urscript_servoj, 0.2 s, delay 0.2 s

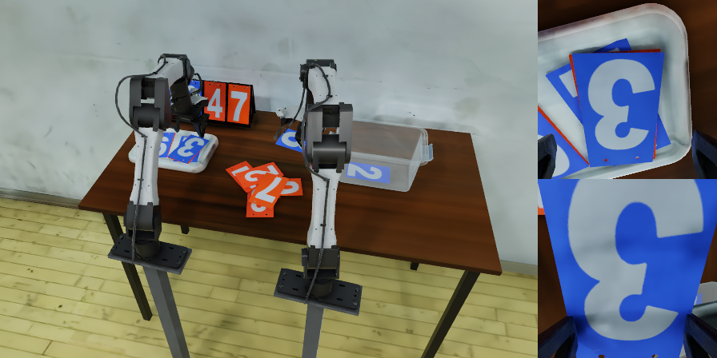R joints 15 110 107 -82 -1 -68, 366 -132 174, 8 4 -100, 99 -14 8, 74. L joints 10 134 123 -80 5 21, 446 292 83, 0 -8 -100, -19 -98 8, 96. Camera -619 -273 943, 71 19 -68, 26 -97 0
servoj([0.2579, 1.9174, 1.8624, -1.4267, -0.0166, -1.1802]) # right
rq_move(63) # right
servoj([0.1665, 2.3324, 2.1442, -1.3984, 0.0800, 0.3632]) # left
rq_move(5) # left

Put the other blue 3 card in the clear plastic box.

servoj([0.1313, 1.9826, 2.0193, -1.4825, 0.0167, -1.3790]) # right
rq_move(71) # right
rq_move(4) # left
